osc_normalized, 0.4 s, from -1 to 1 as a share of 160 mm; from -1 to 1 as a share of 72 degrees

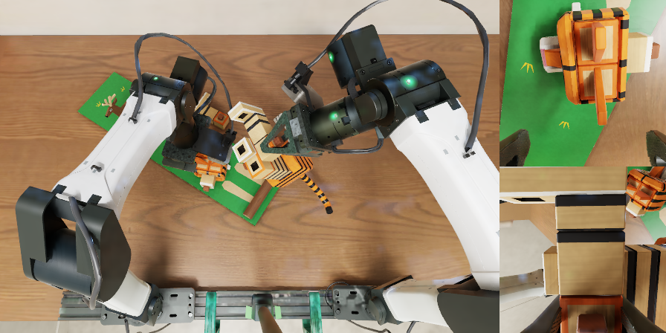R 266 -9 299, -8 77 -64, 21 -61 -76, 31. L 329 157 131, 4 -1 -100, -97 25 -4, 76. Camera 65 33 784, 33 -1 -95, -1 -100 0

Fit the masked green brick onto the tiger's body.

[0.000, 0.000, 0.000, 0.000, 0.000, 0.000, 1.00, -0.030, -0.030, -0.243, -0.010, -0.011, 0.057, -0.65]
